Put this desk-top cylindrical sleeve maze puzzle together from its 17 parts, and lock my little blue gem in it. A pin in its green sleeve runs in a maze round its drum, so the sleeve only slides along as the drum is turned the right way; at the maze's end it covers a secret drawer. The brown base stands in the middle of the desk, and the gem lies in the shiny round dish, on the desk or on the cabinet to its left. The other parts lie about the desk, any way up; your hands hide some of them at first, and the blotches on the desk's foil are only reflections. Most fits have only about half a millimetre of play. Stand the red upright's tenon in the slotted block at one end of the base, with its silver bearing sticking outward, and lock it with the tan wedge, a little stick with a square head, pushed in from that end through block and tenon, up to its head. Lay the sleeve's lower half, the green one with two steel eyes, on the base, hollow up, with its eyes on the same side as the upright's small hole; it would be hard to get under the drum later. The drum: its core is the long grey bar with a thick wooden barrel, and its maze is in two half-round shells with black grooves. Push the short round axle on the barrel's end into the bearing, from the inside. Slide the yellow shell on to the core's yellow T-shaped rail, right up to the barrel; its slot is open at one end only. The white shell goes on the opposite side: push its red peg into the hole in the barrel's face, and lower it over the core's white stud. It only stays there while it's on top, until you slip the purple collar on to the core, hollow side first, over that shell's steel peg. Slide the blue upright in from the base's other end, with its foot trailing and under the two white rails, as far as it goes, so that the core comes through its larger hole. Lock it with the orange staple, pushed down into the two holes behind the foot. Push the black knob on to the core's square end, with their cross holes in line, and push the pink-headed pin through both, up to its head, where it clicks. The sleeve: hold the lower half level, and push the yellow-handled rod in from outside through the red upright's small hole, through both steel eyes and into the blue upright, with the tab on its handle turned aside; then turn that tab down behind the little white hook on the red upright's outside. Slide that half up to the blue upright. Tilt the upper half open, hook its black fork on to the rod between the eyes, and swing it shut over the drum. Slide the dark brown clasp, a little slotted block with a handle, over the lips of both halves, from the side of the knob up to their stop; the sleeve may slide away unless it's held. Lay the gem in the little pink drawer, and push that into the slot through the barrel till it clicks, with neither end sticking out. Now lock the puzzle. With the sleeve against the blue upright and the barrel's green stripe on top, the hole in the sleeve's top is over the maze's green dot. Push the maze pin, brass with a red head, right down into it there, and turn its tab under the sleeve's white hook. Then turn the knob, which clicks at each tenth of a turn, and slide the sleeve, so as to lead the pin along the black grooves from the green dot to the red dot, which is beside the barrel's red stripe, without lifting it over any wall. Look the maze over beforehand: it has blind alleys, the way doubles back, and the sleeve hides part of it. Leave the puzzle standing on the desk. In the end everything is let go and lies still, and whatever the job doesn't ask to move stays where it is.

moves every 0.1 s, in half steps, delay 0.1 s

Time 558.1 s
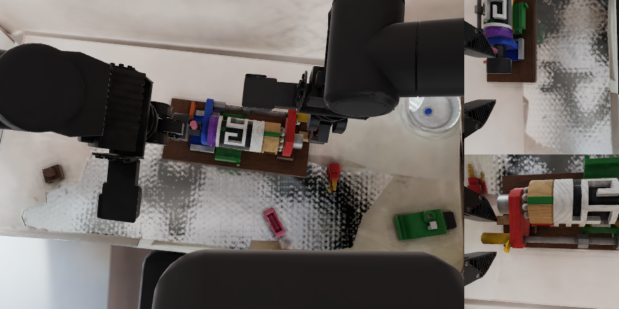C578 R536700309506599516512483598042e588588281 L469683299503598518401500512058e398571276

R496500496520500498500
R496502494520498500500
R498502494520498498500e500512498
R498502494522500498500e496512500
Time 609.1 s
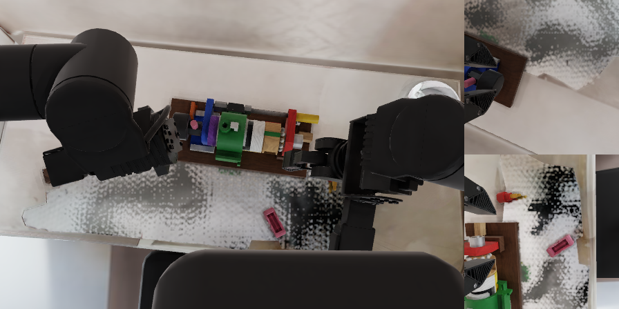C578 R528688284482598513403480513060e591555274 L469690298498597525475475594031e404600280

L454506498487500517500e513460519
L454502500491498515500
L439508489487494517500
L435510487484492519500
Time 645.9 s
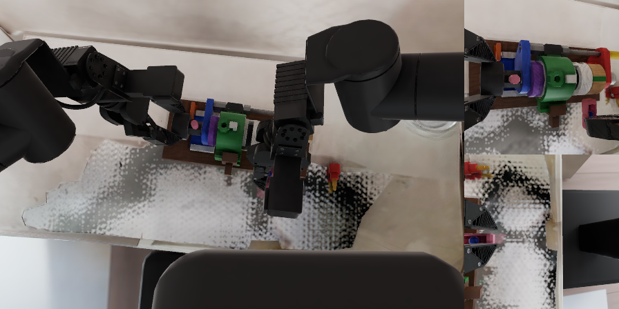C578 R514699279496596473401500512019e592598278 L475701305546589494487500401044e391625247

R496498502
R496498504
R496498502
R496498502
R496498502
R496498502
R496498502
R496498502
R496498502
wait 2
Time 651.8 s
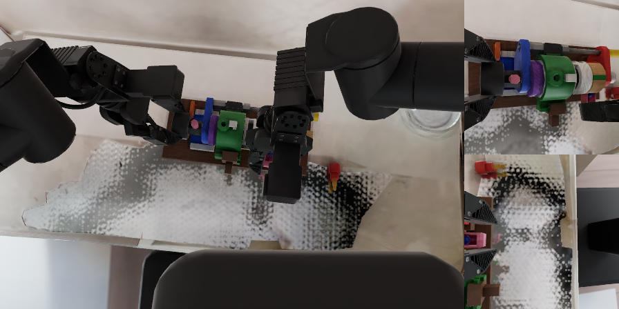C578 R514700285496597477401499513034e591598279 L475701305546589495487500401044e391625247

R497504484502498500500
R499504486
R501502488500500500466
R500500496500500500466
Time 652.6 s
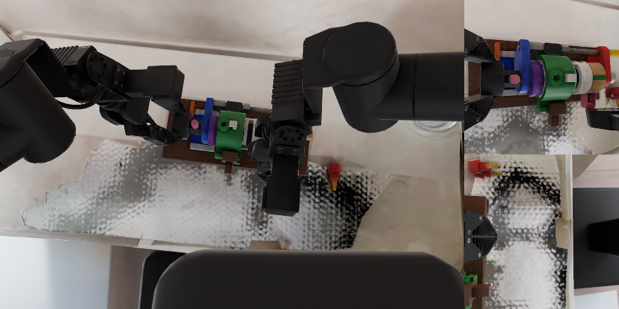C578 R514700282497598479401499512000e591598278 L475701305546589495487500401044e392625247

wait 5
R503500514
R504500524
R502500524
R498498522
R498498522
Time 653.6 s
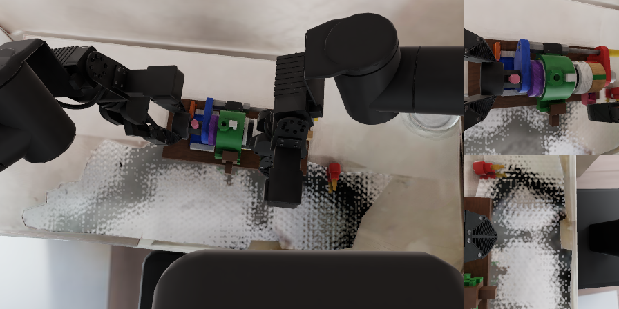C578 R514700285497597478401500512000e591598279 L475701305546589495487500401044e392626247

R498498522
R498498520
R499496516
R499496514
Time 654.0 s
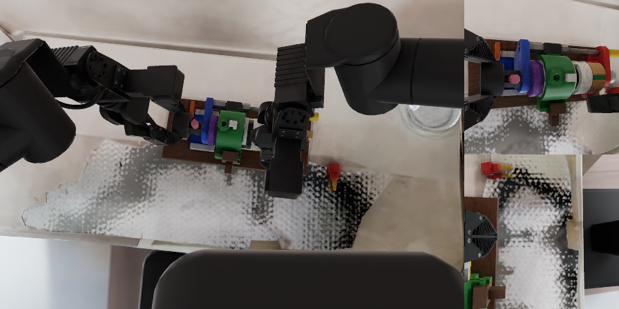C578 R515700288497597478401500512000e590598279 L475701305546589495487500401044e392626247

R497498514
R497498514
R497496514
R497496510
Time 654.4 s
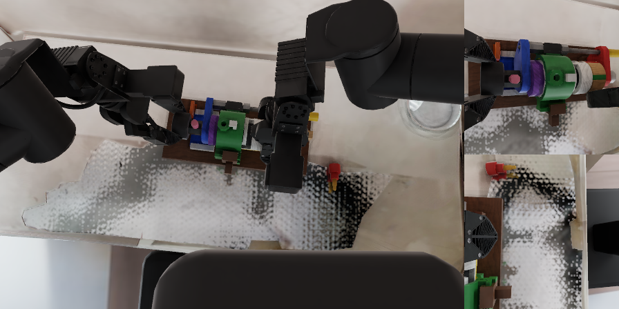C578 R515700289497598478401500512000e589598279 L475701305546589495487500401044e392626247

R497498508
R497498508
R497498508
R498496506
R498496506
R498498506
R498498506
R498498506
R498498506
R498498506
R500498506
R500498506
R500498504
R500498504
R508494499
R515490493
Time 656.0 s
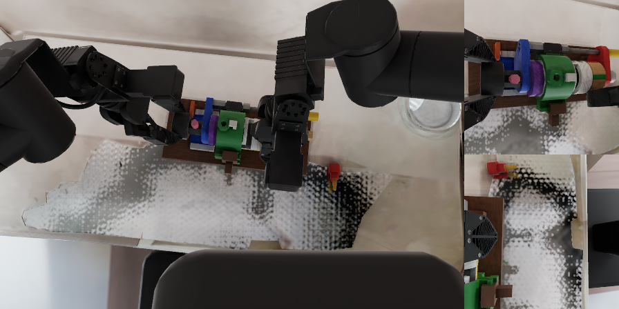C578 R515700290497598478401499512000e589598279 L475701305546589495487500401044e392626247

R519490489
R517492485
R515494485
R515496485
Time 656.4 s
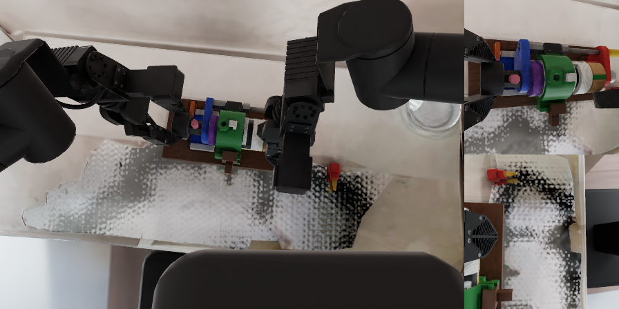C578 R517698289496598479401499513000e593596278 L475701305546589494487500401044e392626247

R515496485
R515496485
R513498489
R509500491
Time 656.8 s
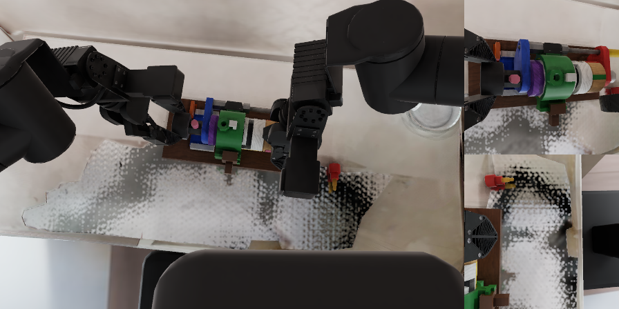C578 R519697288496598479401499513000e595595277 L475701305546589494487500401044e392626247

R505502492
R505502492
R505502492
R505502492
R505502492
R505502492
R502502494
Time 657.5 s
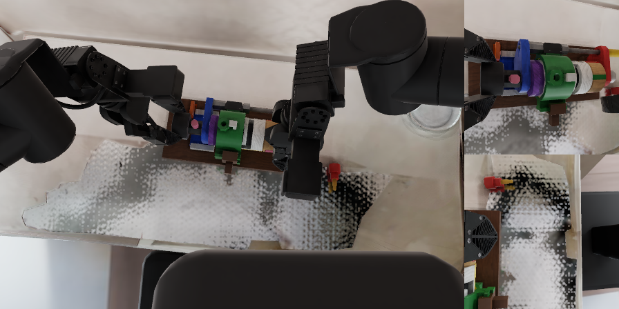C578 R520697287496598479401499512000e595595277 L475701305546589494487500401044e392626247

hold
hold
hold
Re489474509
Re476450518
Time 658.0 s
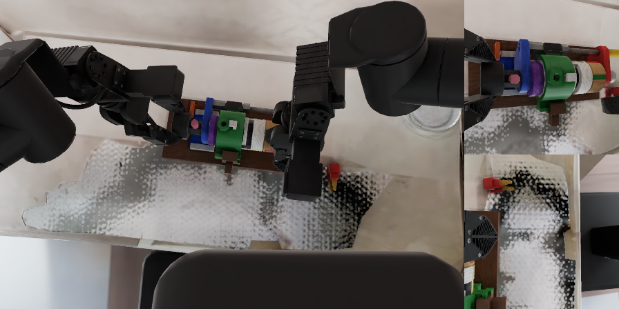C578 R520697286496598478401499513000e595594277 L475701305546589494487500401044e392626247

R502498504e466436523
R504498506e462434521
R506498506e458436519
R506498506e455438516
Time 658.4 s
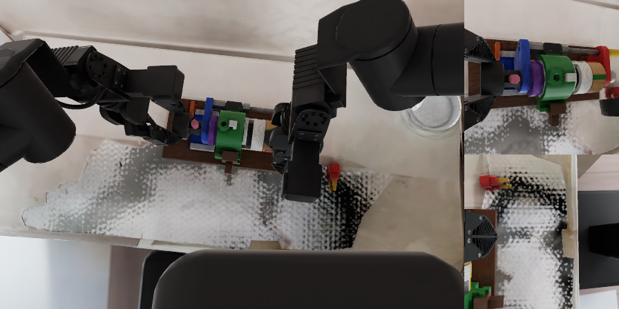C578 R519697286495597478401498513000e588582281 L475701305546589494487500401044e392626247

R506498506e451440512
R506498506e447444510
R507498507e445446508
R507498507
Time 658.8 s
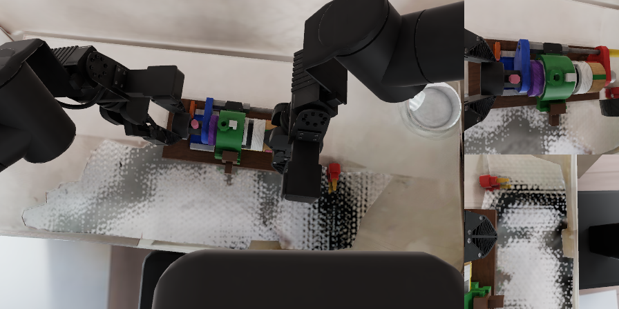C578 R519697286495597478401498513000e580573283 L475701305546589494487500401044e392626247

R506500506
hold
hold
hold
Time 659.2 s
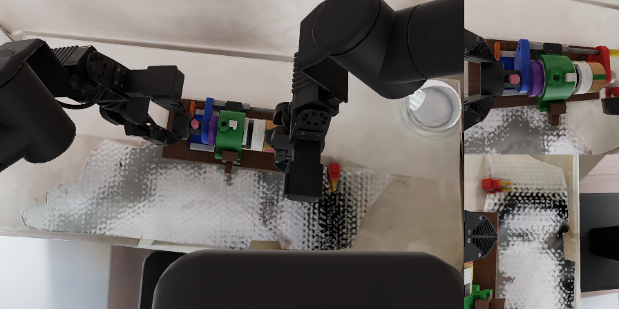C578 R520697286497598478401499512000e577569284 L475701305546589494487500401044e392626247

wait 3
R529496494500500500536
R559494487500500500536
R563494487500502500530e560496483
R560504497496500500512e551512486
R556514502492498499500
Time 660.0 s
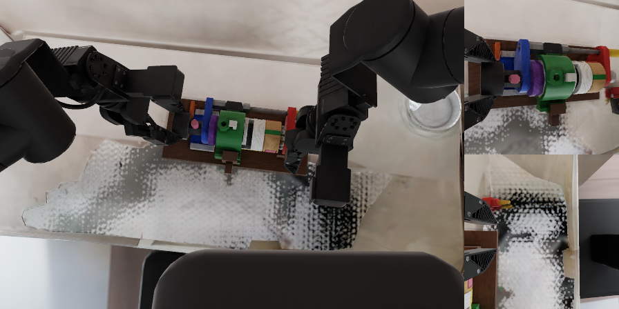C578 R530696285497598478401499512034e583568282 L475701305546589494487500401044e392626247

R556518508492498497500
R532512505
R523512508496500500500
R524514506
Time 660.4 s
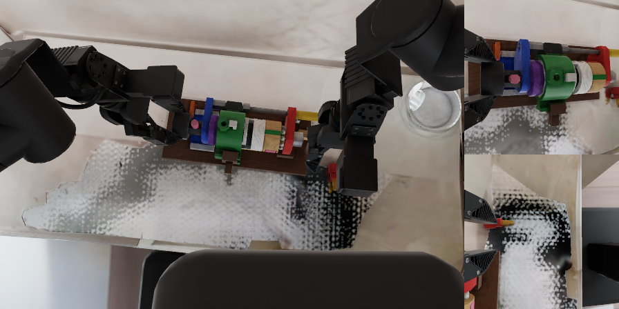C578 R538699286498597474401501510036e587571281 L475701305546589494487500401044e392626247

R527516510496500498500
R522512506
R518512505496498498500e508522501
R514510503e508522499
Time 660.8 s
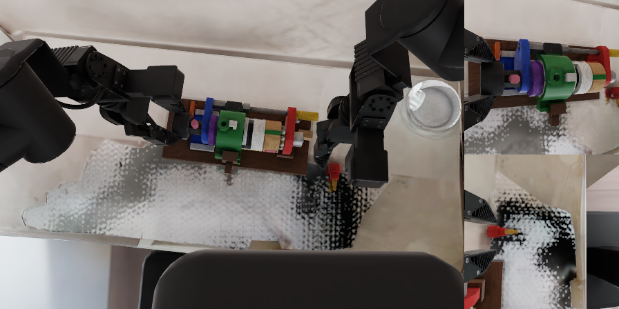C578 R543701288499596472400502509036e588574281 L475701305546589494487500401044e392626247

R508508505
R510506505498500500500
R512506503496498500500
R510506503
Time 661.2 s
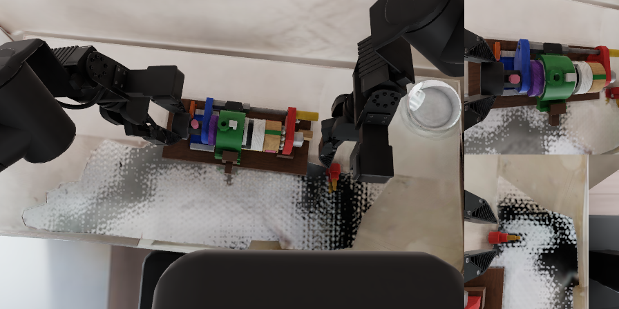C578 R545702289500595470400502509036e588576281 L475701305546589494487500401044e392626247

R504506500
hold
hold
hold
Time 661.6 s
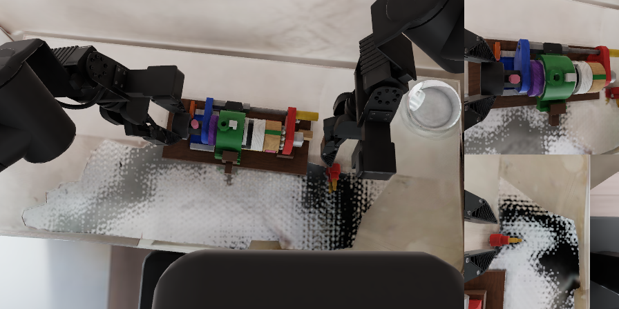C578 R546703289500595470400503508036e588578281 L475701305546589494487500401044e392626247

hold
R500512496500500502494
R500524496500500502494
R502530494
R502526496
R500520498500500502500
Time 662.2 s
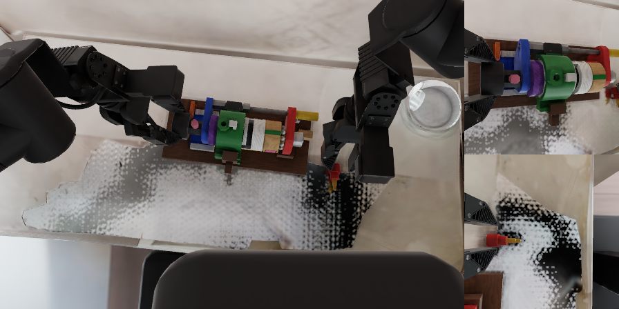C578 R546707289499595469400502508031e588580282 L475701305546589494487500401044e392626247

R500512500
R500510498
R500512498
R500514498e508516497
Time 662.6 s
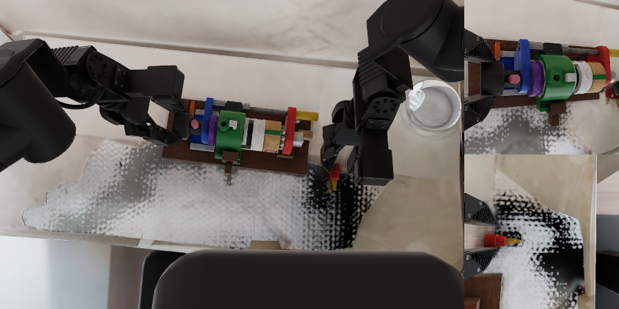C578 R546710288498595469400501508030e588583282 L475701305546589494487500401044e392626247

R500514498502502502500e510516497
R496512500
R498504498
hold
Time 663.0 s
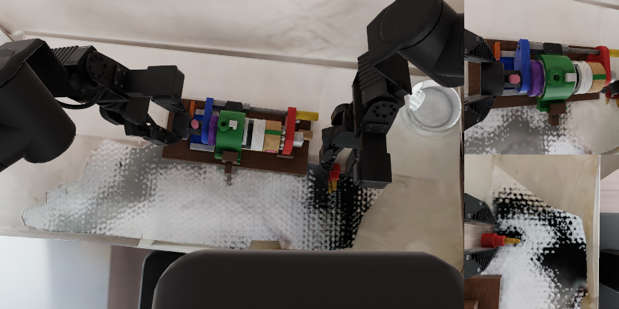C578 R546713288497595470400500509030e588585281 L475701305546589494487500401044e392626247

R500500500500500500470
R500500500500500500470
R502500500500500500479
R502500500500500500482
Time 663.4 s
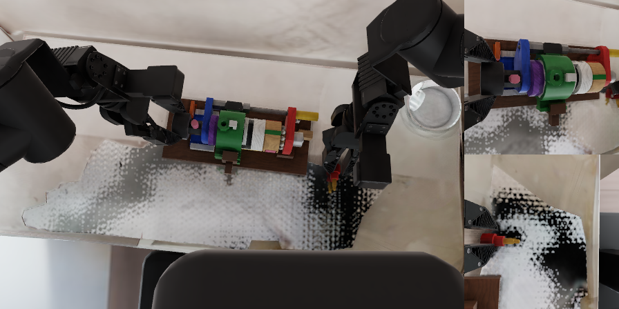C578 R546713288497595470400500509019e589584281 L475701305546589494487500401044e392626247

R500500500500500500482
R500500500500500500482
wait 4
R490458501506498500490
R482416503512496503490
R461412511525494508490
R447434516535492509490
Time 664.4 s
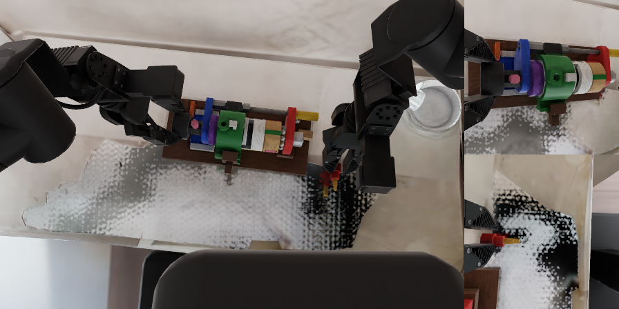C578 R544704288497597476400498507019e592577279 L475701305546589494487500401044e392626247

R438444503537490511490
R438444503537490511490
R440444503535490511490
R440446503535488509490
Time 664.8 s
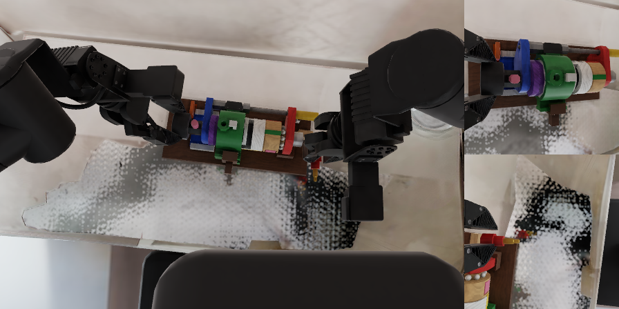C578 R531692291490599506401490498019e597567275 L475701305546589494487500401044e392626247

R442448503537488509490
R440450499537490511490
R446456500535490511490
R450464498533488509490
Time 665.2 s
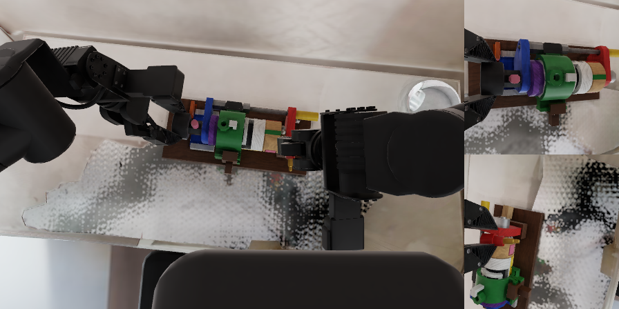C578 R520683293483594529402486488020e597565275 L475701305546589494487500401044e392626247

R460476497534490507490
R464482497533490509490
R472494498531490509490
R476498500532490507490
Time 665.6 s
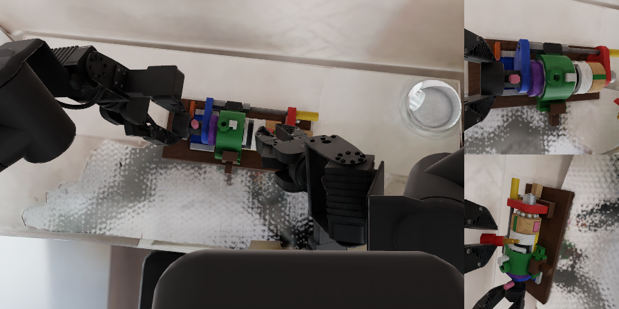C578 R511676296474581552404484477020e590569279 L475701305546589494487500401044e392626247

R480504500532492507490
R479504506534492507490
R481506507534490507490
R479504508534490507490e512588495
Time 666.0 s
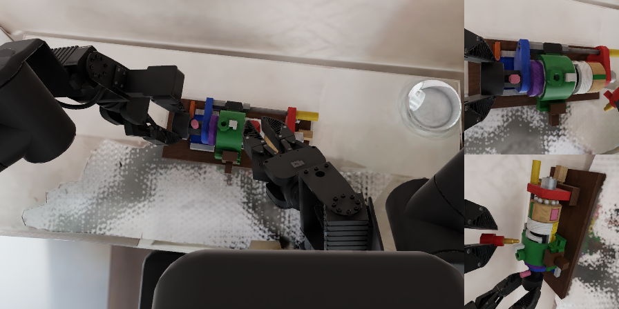C578 R506674298465563569407486466020e582580283 L475701305546589494487500401044e392626247

R481504511534492507490e533592485
R481500517533496509490
R477500514533494509490
R475498512535492509490e516574477
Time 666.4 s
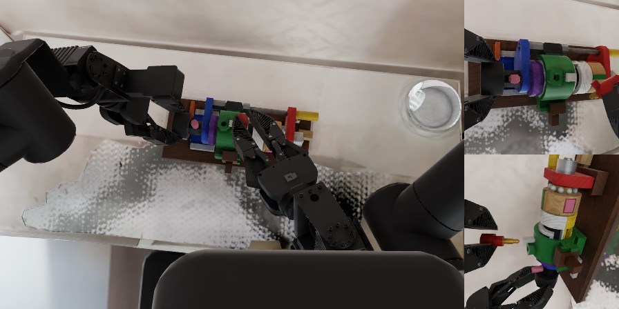C578 R501673301457541580410491457020e583596282 L475701305546589494487500401044e392626247

R477498512533492509490e524572472
R485500515529496508490
R487498511522496506490
R494506506512498503490e516534479
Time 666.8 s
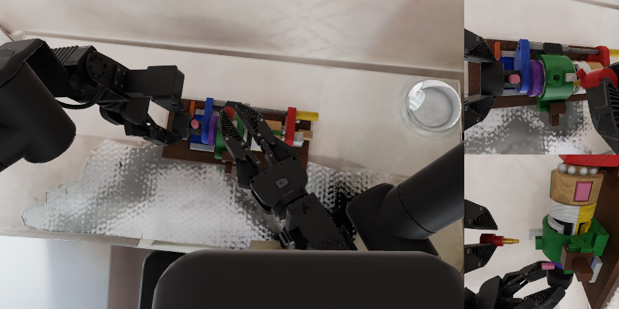C578 R497672303450519584414497450020e585608278 L475701305546589494487500401044e392626247

R494510504508500503490e520532478
R500514506506502502490
R496512504506500502490
R498512504506498502490
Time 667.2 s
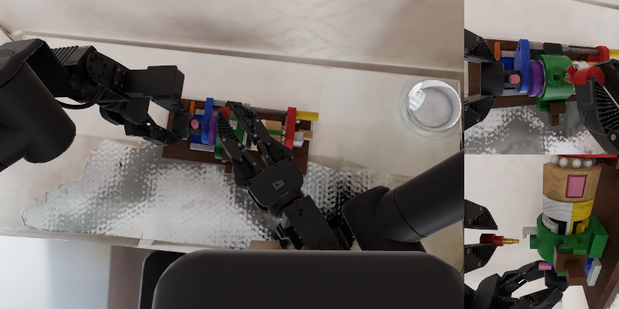C578 R495674304449513585414499449020e587614275 L475701305546589494487500401044e392626247

R496508502e509518487
R498504502e511510491
hold
hold
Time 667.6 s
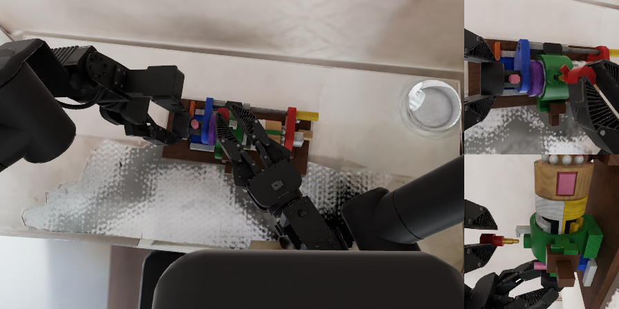C578 R495676304448511585415499448020e588617273 L475701305546589494487500401044e392626247

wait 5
R500502500
R500504498500500498490
R500506498
R498508498
R498512498
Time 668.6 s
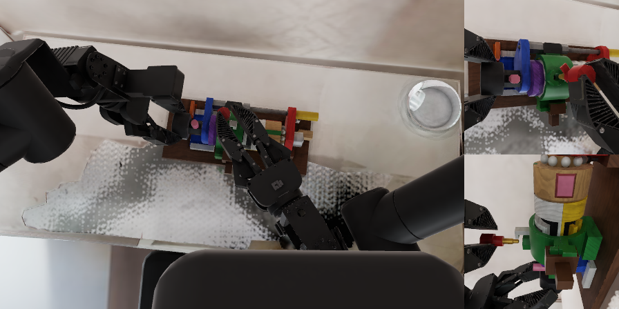C578 R495677304448511585415500448020e588617272 L475701305546589494487500401044e392626247

R498514496
R498512496e505514488
R496512498e505514488
R502514500
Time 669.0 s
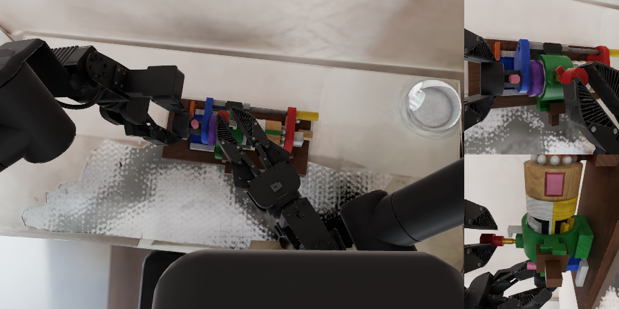C578 R495679304448511585415500448020e588619271 L475701305546589494487500401044e392626247

R500512500
R500512500
R500512500
R498512498
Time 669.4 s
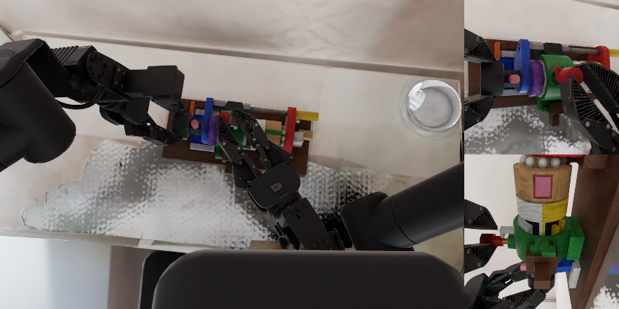C578 R495682304448511585415500448020e588621270 L475701305546589494487500401044e392626247

R498512498
R498508500
R498504500
hold
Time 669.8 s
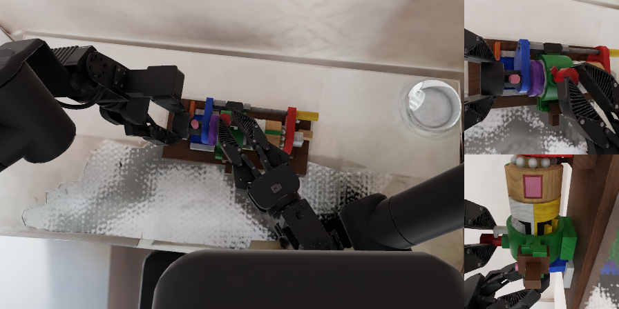C578 R495683304448511585415500448020e587622269 L475701305546589494487500401044e392626247

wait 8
R502500498500500500526
R502500498500500500526
R500500500500500500522
R500500500500500500509
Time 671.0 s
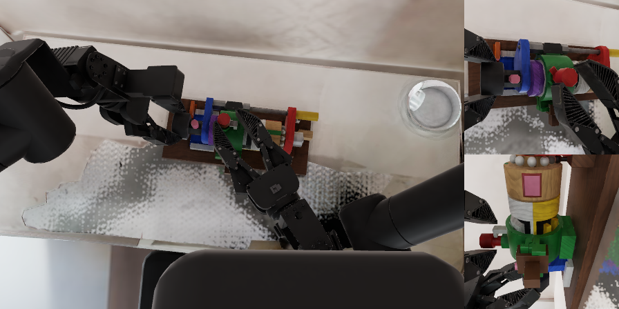C578 R495683304448511585415500448039e587622269 L475701305546589494487500401044e392626247

hold
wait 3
R500496500
R500494500
R500494500497488490500
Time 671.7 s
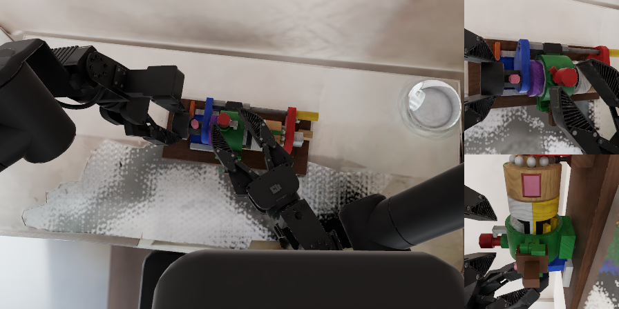C578 R495683304448511585415499448044e588621270 L475701305546589494487500401044e392626247

R500496502496476480500
R503492508496472476500
R504492506496472478500
R504490506496470478500
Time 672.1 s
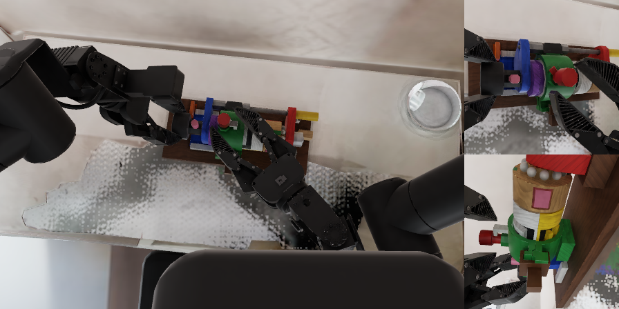C578 R494683303435524572427508432044e590608275 L475701305546589494487500401044e392626247

R504492506496470476500
R503490508498472476500
R500490506498470476500
R500492506496470478500
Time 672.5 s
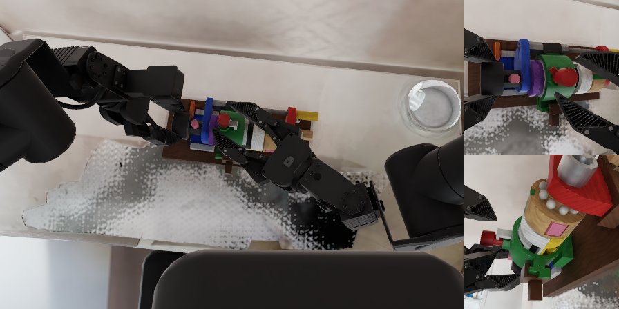C578 R494684303428537558443515419044e591593279 L475701305546589494487500401044e392626247

R501490508496470478500e498424506
R502492506498470476500e498430502
R499488508498472478500
R497488508498472478500
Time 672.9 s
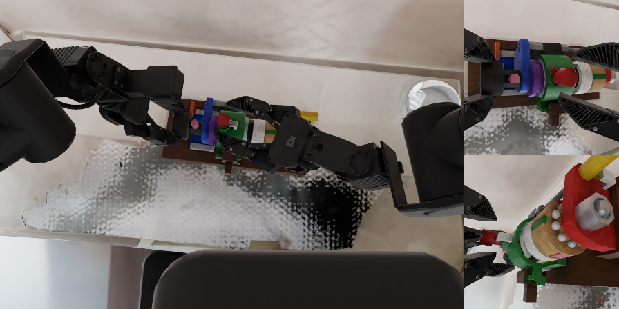C578 R495684303424552540465519408044e589579281 L475701305546589494487500401044e392626247

R498492506498470478500
R499494508498470476500e482450499
R501496510498472476500e484458497
R495490512496472480500
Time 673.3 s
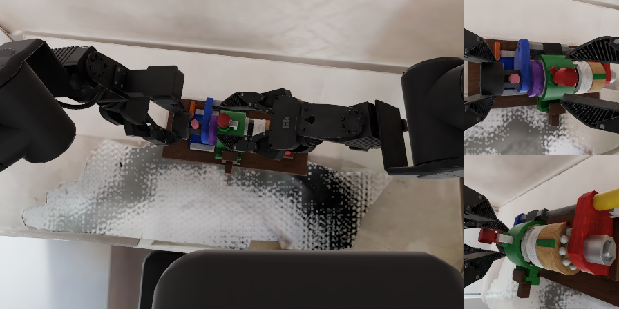C578 R495684302428566521490519402044e583568281 L475701305546589494487500401044e392626247

R495492510496470478500
R497494510498470478500
R495494508498470478500e480486500
R497496508498472478500e486496503
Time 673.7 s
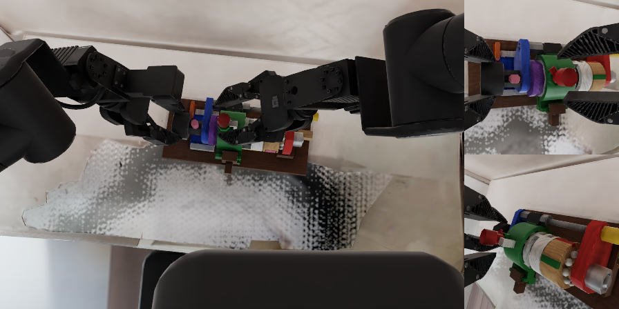C578 R495684302438578502514514402044e576561282 L475701305546589494487500401044e392626247

R489492509496472480500
R494498506496470478500
R495496508498470478500e467506507
R498496506498470478500e475516508
